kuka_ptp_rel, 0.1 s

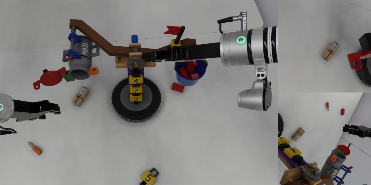R joints 27 77 -87 -94 104 68 -172, 397 -95 360, 33 81 -48, -41 58 70, 27. L joints -48 -57 141 100 94 44 125, 376 165 196, 27 -36 -89, 4 -92 38, 38. Camera 93 -28 799, 46 -5 -89, -11 -99 0

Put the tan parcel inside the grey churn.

R: GRIP(25.7)
L: PTP_REL {A1 1.90, A2 -0.75, A3 -0.16, A4 0.42, A5 3.00, A6 -1.54, A7 -10.30}
L: GRIP(38.8)
